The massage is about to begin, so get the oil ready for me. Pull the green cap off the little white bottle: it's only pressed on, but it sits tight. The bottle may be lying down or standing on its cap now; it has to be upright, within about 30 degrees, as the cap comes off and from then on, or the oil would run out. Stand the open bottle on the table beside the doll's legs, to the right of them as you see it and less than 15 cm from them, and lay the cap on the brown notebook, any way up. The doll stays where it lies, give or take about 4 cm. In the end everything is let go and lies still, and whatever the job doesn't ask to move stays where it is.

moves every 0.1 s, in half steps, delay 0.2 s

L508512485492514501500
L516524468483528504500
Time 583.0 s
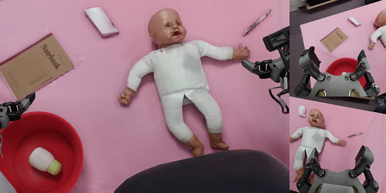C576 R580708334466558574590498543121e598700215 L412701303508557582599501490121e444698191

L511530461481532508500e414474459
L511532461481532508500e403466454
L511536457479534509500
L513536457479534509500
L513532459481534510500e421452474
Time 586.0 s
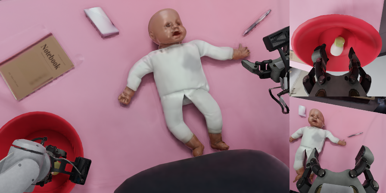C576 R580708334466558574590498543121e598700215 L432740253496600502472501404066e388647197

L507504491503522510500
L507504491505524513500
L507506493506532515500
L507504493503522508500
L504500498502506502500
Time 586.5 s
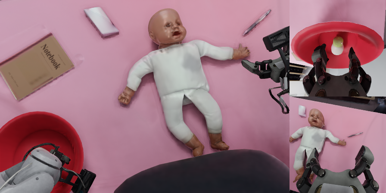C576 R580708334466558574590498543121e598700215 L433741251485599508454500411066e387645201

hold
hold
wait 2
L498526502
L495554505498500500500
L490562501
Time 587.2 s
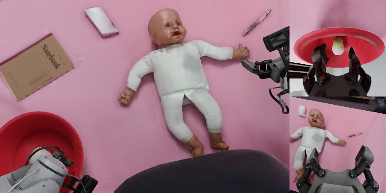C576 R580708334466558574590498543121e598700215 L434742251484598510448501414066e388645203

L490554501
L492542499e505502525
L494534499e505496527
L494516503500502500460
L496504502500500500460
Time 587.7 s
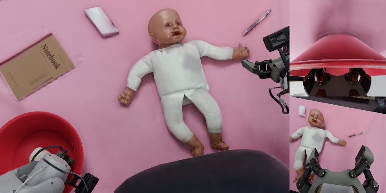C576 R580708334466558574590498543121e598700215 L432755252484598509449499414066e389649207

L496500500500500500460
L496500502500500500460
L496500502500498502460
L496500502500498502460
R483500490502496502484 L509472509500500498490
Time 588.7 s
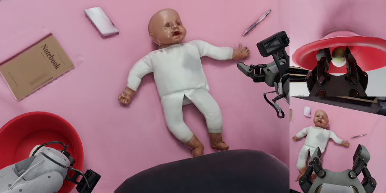C576 R574708331461556573588499548104e596701211 L436746254488599507450500414041e389645208

R457504475503492504495 L521432523500494484490
R455504474503490504500 L524434521498492480490
R457506477503490504500 L520440521498494482490
R453504474503490506500 L525442525498492480490
R445504469503488506500 L533442526495490475490
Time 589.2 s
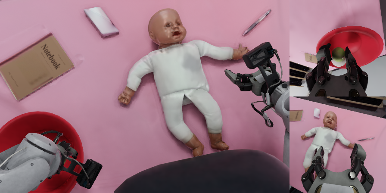C576 R564709325453552572584500555089e593701205 L443730259503600504455505411041e387636208

R460504477503492504500 L520462521498494484490
R459504475503492504500 L523474525498494484490
R447504469503488506500 L541474527493490475490
R436504464505486507500 L548472538495488471490
R438504464505486507500 L549476540495488471490e507490527
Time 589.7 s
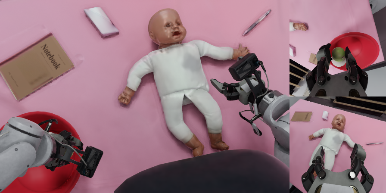C576 R551709318443546569578502563089e591700199 L452718264525597500463510407041e387630209

R436506464503486508500 L550480536493490471490e508490531
R438506464505486507500 L546480536493490471490
R436504464505486507500 L548480536493490471490
R436504464503486506500 L550480534493490471490
R436504464505486507500 L550480534494488469490
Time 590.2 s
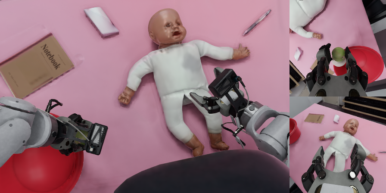C576 R537710311434539564570503571089e588699194 L464713273549587499475513404041e388630215

R436504464505486509500 L550480534494488469490
R438508462503486508500e509494489 L550482532493490471490e512502532
R438508464503486506500e515496494 L550482532493490471490e514502532
R440508464503486504500 L545482532493490471490
R442506465505486507500 L545482532494488469490
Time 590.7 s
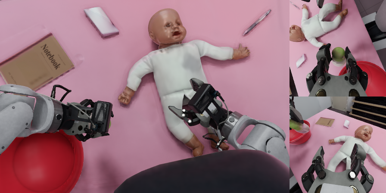C576 R519710302423531556560503580089e587698190 L479706282573568501489513402041e391633222

R448506467505486507500 L541486527491488471490
R453508470503486506500 L538488523491490473490
R470504482502492504500e519500510 L522494515496494483490
R475504487502492504500e524502515 L519494510496494481490
R474504485504488502500 L522490515495492477490
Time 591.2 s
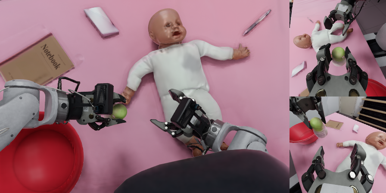C576 R507711295417524549552503586089e588698190 L488702289587549505500510400041e394637227

R477504487504490502500 L519496512494494481490e508508515
R481500490503492504500 L515496510496494483490e508508513
R483502490503492504500 L513498508496494483490
R485502492504492502500e524500519 L513498508494494483490
R491502495502494500500e528500521 L509498505495496487490
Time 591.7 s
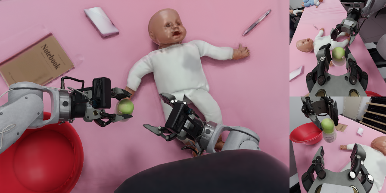C576 R502711292412520543544502590089e591698193 L492700292594533509507506400041e395640228

R491504495504492502500 L509496507496494485490
R489502493503492504500 L511496509496492481490
R487504492504492502500 L513498508494492479490
R491502495502494502500e514500516 L508500503495496487490
Re515500512 L504502500
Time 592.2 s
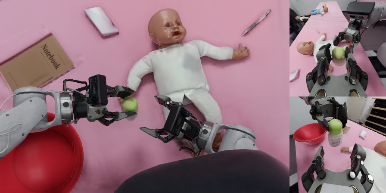C576 R499712290409516538539500592089e595699196 L495699293597519513513501401041e396643229

hold
hold
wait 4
R475506509498498498500
R451512518494498497500
R445506520
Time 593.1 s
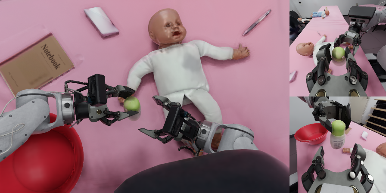C576 R498712290408516537537501593089e596699199 L495699293598517514514500401041e397645229

R449504518
R460504515e479508528
R468504512e485506524
R483502506500498500460
R494500501500500500460
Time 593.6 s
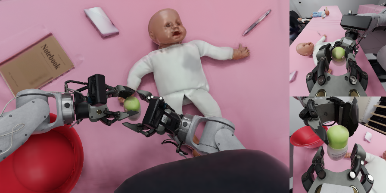C576 R487715294408518536537502593089e589702205 L495699293598517514514500401041e397645229

R498498500500500500460
R500500500500500500460
R500500500500500500460
R500500498500500500460
L500488500
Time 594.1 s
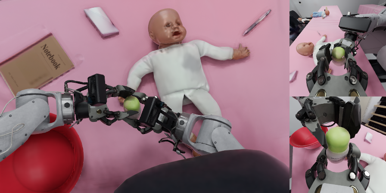C576 R486715295408517536537502593062e588702207 L495699293598517514514500401041e397645229

L500476500
L500468502
R500504500 L502462502
R502508500 L502460502
R504512500 L502458502
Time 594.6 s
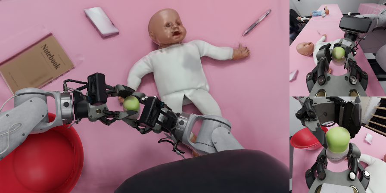C576 R485713295408516535536503593062e587702206 L495697293597519514514499401041e396643229

R506518501 L503460504
R506522503497500494490 L503464504503500494490
R508524503497500494490 L505464505503500494490
R504506500 L502478502
R500496500 L496486502
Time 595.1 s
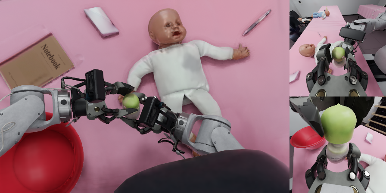C576 R485715294408518535536503593062e587702207 L496690294598517513514500401041e395641228

L496484502
L498490502
L498496502
hold
hold
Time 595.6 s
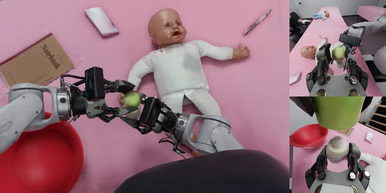C576 R485715295408518535536503593062e588702206 L495688294598517513514500401041e394640227

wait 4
R526504501 L476514513496488502490
R552510500 L453530524494476503490
R568520500500502498490 L440540527491470505490
R567522498 L443540525489470507490
R567520498500502496490 L445538525489472505490
R566518500 L445538525491472505490
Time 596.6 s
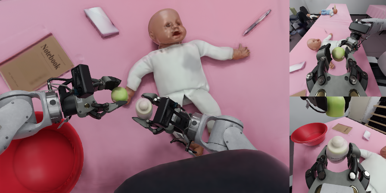C576 R495716295408517535536503593062e594700205 L486693299593521529531496405041e392640222

R566518500e559478497 L443542525491470505490
R566520500e562474502 L443540525489470505490
R569524498 L445542523489472505490
R569524498498502496490 L445540523491472505490e494512479
R569524498 L443542525489472505490e496514479
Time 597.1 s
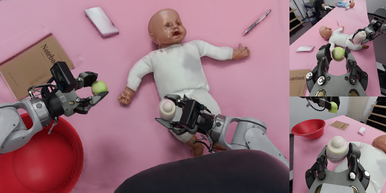C576 R513720294408517536536502593062e608695203 L470703308580529553557491418041e390640216

R567524498e554468501 L440538527489470505490
R567524498e558464507 L440538527491470505490
R569524496 L443538525491472505490
R569524498498502496490 L442540527491472505490
R568522500 L442538527491472505490
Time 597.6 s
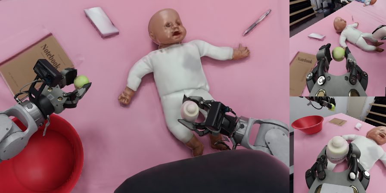C576 R527723294408517536537502593062e618689203 L457711314564536568575488435041e389642213

R567522498e545462510 L445538525491472505490
R569524498e548458516 L446538526491472505490
R569526496 L448540526491472505490
R567526496498502496490 L448538528491472505490
R568522500 L448538526489472505490
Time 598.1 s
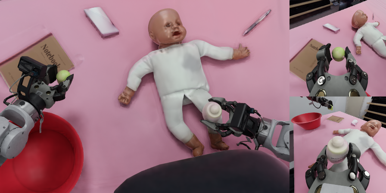C576 R544726294409517537538502592062e627681204 L441721321542545579590488459041e390644214

R569522498e532464518 L446538528491472505490e511526507
R569522498e533462524 L448538528491472505490e513530510
R567526496 L446540526491472505490
R561528495 L448538526491472505490
R557530497 L448538526491472505490
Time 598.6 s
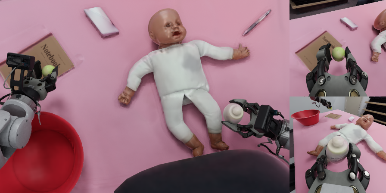C576 R560730294409517539539501592062e634674207 L426730329518553583598490485041e392649217

R544536499500502498490e508492521 L450538526492472503490
R534540502e503498525 L450538526492472503490
R518546498 L457536523491472505490
R510546501 L465534520491474505490
R502530502 L484524512496484502490
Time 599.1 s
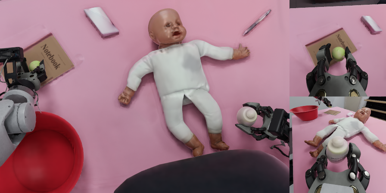C576 R571738293410518539540501592062e635673211 L411739335494559580599494512041e397654223

R500526504 L487522508496486502490
R500528502e494508513 L481526506494482503490
R500526500500502498490e496504514 L489522507496486503490
R502520500 L495520505498490502490e519524508
R502518502 L496520503498492502490e517522506
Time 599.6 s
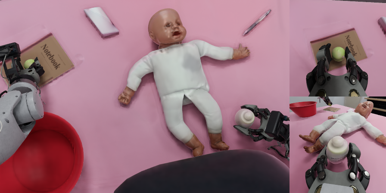C576 R572745293410518539540501592062e632677214 L405745338479563575596498529041e402658228

R500518502 L496520500498492500490
R500514500 L498516500498494500490
R500514500 L500514500
R500514500 L502516500
R500516500 L502518500498498502490
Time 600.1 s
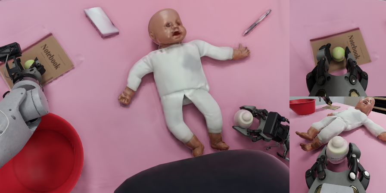C576 R572749294410519539540500592062e631678215 L404749339473564572594500535041e405662230

R500512500 L502512500
R500506500e503496508 L504506498
Re505494509 L500504498
L500504498
L500504498
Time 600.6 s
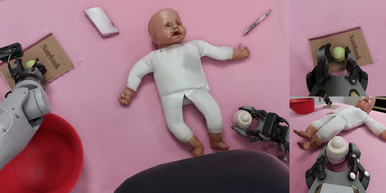C576 R572751293410519540540500591062e630679216 L404750339472564571593500536041e407663231

L500504498
hold
hold
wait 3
R500500500500500500526 L500500500500500500526
R500500500500500500526 L500500500500500500526
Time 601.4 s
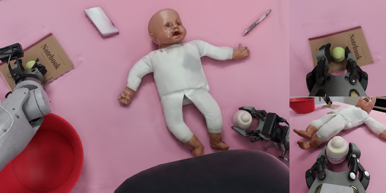C576 R572751293410519540540500591062e630679217 L404751339472564571593500536041e407663231

R500500500500500500522 L500500500500500500522
R500500500500500500506 L500500500500500500506
hold
hold
hold
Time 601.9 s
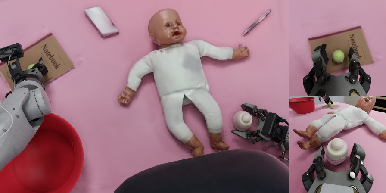C576 R572751294410519540540500591086e631678217 L404751339472564571593500536066e406663231

R504500498 L500498500
R506498497 L502496498
R524492489 L505480491
R539488481 L504464482
R553482476 L505444478
R559476475 L509432477
R536486482 L507454489
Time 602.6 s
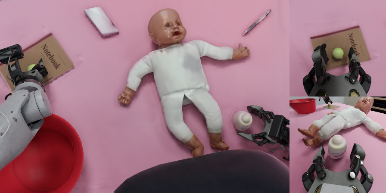C576 R577749291410518540540500591086e633675216 L405747336472565571593501536066e404661229

R528464485 L506442487
R534434482 L507418477
R541412479 L509392479
R533400478 L511388479e467460458
R515440480 L507428491e481480472
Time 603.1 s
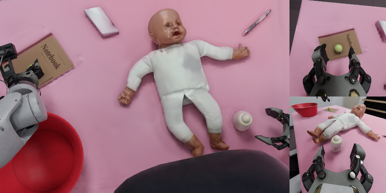C576 R589735288411518542542500591086e641662215 L408728329472565570593501537066e395652222

R498492480494494497500 L500474500
R499506490
Re501494508
Re501494508
hold
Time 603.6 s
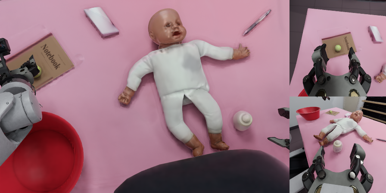C576 R591727285411519540541500591086e646647219 L408719329472564571593500536066e392648218

hold
hold
hold
hold
hold
hold
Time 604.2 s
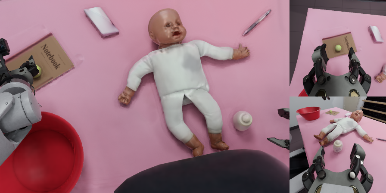C576 R591727285410519540541500591086e646647219 L408719328472564571593501536066e392648218

hold
hold
hold
hold
hold
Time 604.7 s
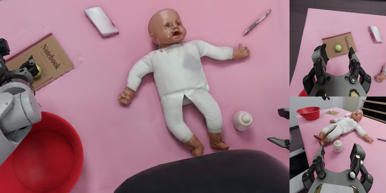C576 R591727285410519540541500591086e646647220 L408719328472564571593501536066e392648218

hold
hold
hold
hold
hold
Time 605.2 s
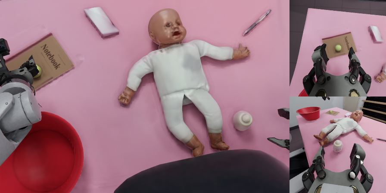C576 R591727285410519540541500591086e646647220 L408719328472564571593501536066e392648218

done
